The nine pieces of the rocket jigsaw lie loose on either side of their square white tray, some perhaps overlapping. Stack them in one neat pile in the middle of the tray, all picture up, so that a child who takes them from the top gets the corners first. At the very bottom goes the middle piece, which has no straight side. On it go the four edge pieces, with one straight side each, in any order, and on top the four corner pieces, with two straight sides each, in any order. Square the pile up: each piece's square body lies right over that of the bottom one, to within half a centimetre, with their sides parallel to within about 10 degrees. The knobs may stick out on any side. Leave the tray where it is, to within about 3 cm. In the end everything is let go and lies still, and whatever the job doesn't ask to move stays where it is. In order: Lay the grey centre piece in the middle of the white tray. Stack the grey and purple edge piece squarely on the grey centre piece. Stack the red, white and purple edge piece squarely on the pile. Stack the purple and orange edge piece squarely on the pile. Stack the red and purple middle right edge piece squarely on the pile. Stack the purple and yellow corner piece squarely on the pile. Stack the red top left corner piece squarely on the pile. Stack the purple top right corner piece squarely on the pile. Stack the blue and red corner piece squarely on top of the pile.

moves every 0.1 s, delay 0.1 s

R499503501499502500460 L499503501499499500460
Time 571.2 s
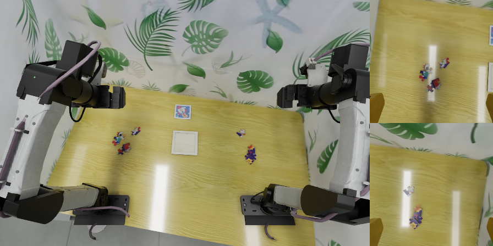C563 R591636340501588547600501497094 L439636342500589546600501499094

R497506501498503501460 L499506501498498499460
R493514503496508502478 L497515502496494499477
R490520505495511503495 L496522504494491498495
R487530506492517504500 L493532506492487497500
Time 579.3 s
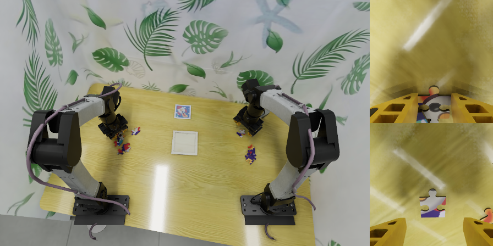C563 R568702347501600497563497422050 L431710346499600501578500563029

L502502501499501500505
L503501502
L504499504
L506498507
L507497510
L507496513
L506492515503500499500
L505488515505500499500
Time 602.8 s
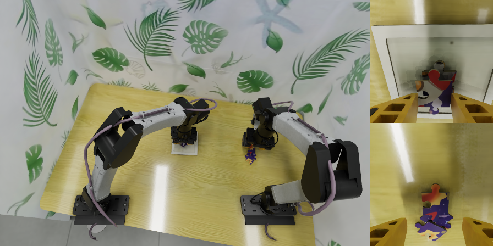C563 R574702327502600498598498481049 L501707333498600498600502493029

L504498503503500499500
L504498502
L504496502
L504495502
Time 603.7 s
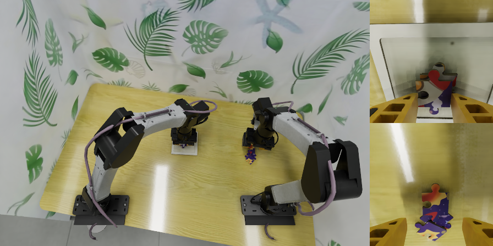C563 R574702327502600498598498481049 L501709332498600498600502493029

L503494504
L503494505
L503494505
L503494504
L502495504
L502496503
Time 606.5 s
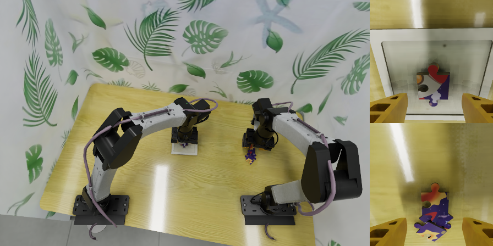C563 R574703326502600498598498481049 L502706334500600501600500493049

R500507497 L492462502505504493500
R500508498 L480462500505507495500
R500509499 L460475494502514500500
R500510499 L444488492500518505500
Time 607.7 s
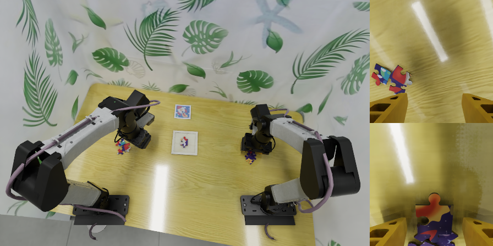C563 R574710325502600499598498481049 L454690329503600506585501447049

R500503499 L451535487493529504500
R500503499 L460534486493525503500
R500503499 L476528488494519502500
R500503499 L486523489495514501500
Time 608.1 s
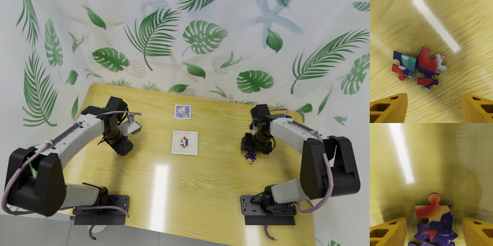C563 R574710325502600499598498481049 L438699327500600503570502429049

R500503499 L493516491495509500500
R500503499 L495512490495505500500
R500503499 L496511490495503500500
R500503499 L497511490495501500500
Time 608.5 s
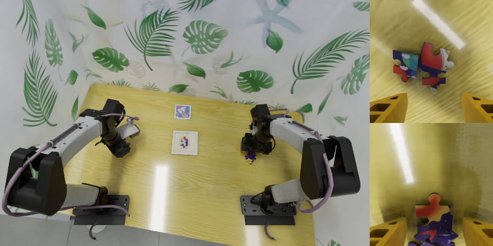C563 R574710325502600499598498481049 L436701327500600504564503423049

R500503499 L497510491495501500500
R500503499 L497510491495501500500
R500503499 L498508493496501500500
R500503499 L500507495496500500500
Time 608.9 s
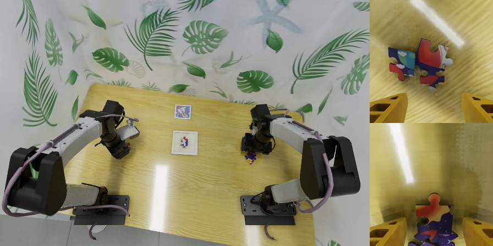C563 R574710325502600499598498481049 L435702326500600502563502423049

R500503499 L500505497
R500503499 L501503498
R500503499
R500503499
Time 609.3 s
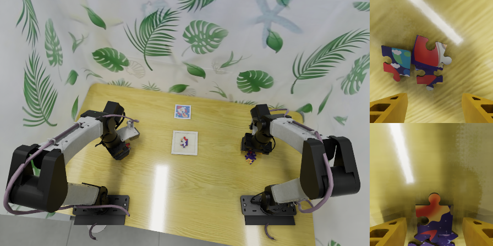C563 R574710325502600499598498481049 L435703325499600500563500422049

R500503499
R500503499
R500503499
R500503499
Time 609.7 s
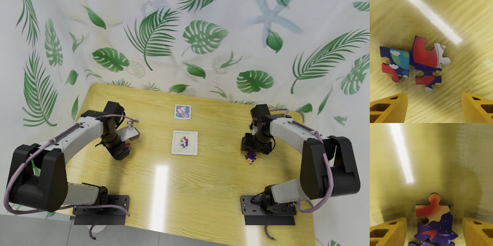C563 R574710325502600499598498481049 L435703325500600499563500422049

R500503499499500500475
R500503499499500500475
R501503498499500500488
R501503497
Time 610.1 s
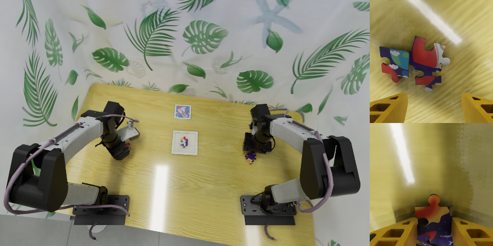C563 R574710325501600499598498481029 L435703325500600499563500422049

R501503497
R501503497
R500498500501500500506
R500492503505500500500
R499479507509500501500
R497466510512500501500
R486455510511499501500
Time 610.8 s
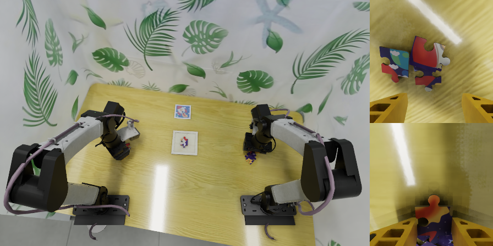C563 R574708326501600502598499481029 L435703325500600499563500423049

R475450510508499502500
R458454517507499503500
R447460519506500503500
R434469518503500503500
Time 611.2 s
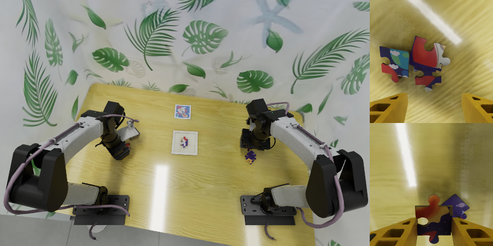C563 R565697326500600505599501485029 L435703325500600499563500423049

R427477516500502503500
R421482515499503502500
R418483514499503501500
R418486514499503501500
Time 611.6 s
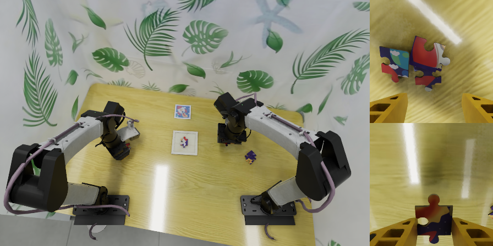C563 R541693330500600502600500492029 L435703325500600499563500423049

R420488514500503501500
R428493513500503500500
R433497511500502500500
R446502509
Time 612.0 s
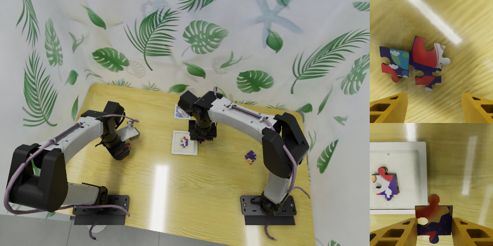C563 R516694333502600498600497494029 L435703325500600499563500423049

R456506507501502501500
R472504504
R481501503
R487500503
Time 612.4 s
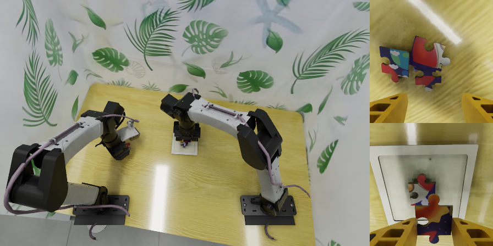C563 R505699334505600497600495493029 L435703325500600499563500423049

R488501503502501502500
R489504503502500502500
R491506501
R493505499
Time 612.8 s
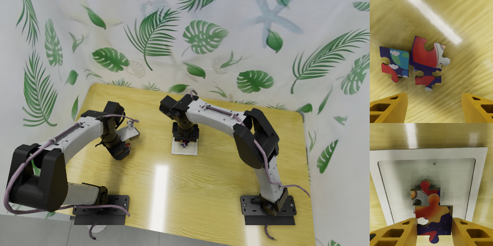C563 R504702335504600497600496492029 L435703325500600499563500423049

R495506497
R496506496
R496505497
R496503497
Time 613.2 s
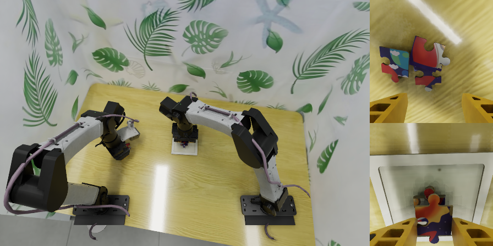C563 R503705335503600498600496492029 L435703325500600499563500423049

R496502497
R496501497
R496500497
R496499497
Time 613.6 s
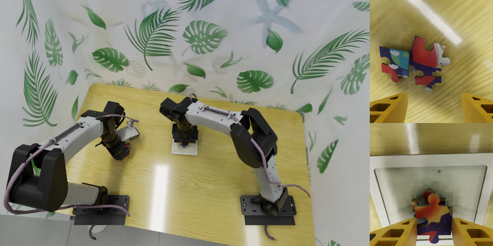C563 R504706335503600498600496492029 L435703325500600499563500423049

R496498497
R496498497
R497498499
R498498500
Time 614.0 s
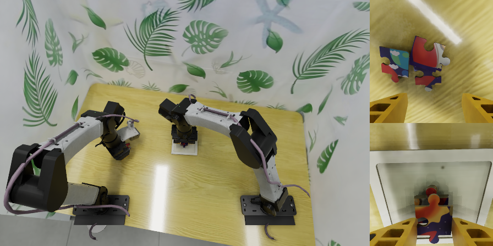C563 R503706334503600498600496493029 L435703325500600499563500423049

R499498501
R499498501
R499498501
R499498501
R499498501
R499498501
R499498501
R499498501
R499498502501500501516
